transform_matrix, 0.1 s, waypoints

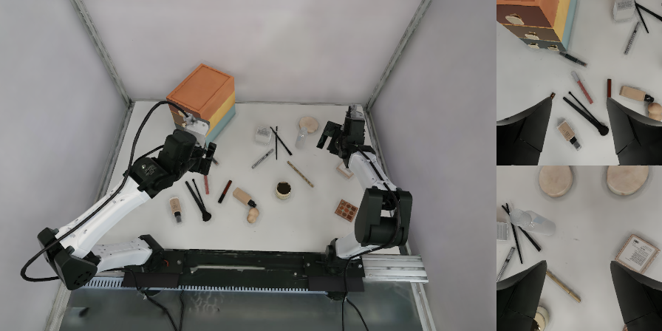R 411 -324 146, 76 -5 -65, -23 -95 -20, 85. L 277 153 266, 81 -21 -54, -33 -94 -13, 76. Camera -196 -7 989, 52 0 -86, 2 -100 1
right matrix: 0.610 -0.226 0.760 0.411 -0.297 -0.954 -0.045 -0.324 0.735 -0.198 -0.649 0.146; gripper: 0.085
left matrix: 0.483 -0.328 0.812 0.277 -0.284 -0.936 -0.209 0.153 0.828 -0.130 -0.545 0.266; gripper: 0.076

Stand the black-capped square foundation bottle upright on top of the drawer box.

right matrix: 0.579 -0.213 0.787 0.455 -0.235 -0.968 -0.089 -0.357 0.781 -0.133 -0.611 0.142
left matrix: 0.465 -0.439 0.768 0.274 -0.432 -0.870 -0.236 0.139 0.773 -0.222 -0.595 0.261; gripper: 0.075
